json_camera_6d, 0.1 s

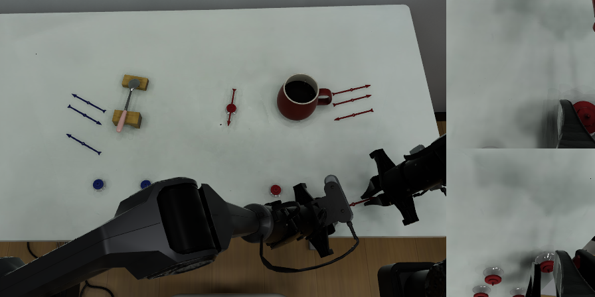R 293 100 804, -31 44 84, 31 88 -34, 8. L 219 142 836, 63 7 77, 31 89 -33, 22. Camera 855, -1 -35 -94
{"right": {"position": [0.293, 0.100, 0.804], "rotation": [0.898, -0.158, 0.411, 0.314, 0.885, -0.345], "gripper": 0.008}, "left": {"position": [0.219, 0.142, 0.836], "rotation": [0.712, -0.448, -0.541, 0.306, 0.891, -0.334], "gripper": 0.022}}

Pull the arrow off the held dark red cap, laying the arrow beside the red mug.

{"right": {"position": [0.311, 0.061, 0.820], "rotation": [0.907, -0.166, 0.387, 0.307, 0.890, -0.338], "gripper": 0.000}, "left": {"position": [0.226, 0.139, 0.836], "rotation": [0.690, -0.451, -0.566, 0.307, 0.891, -0.335], "gripper": 0.014}}
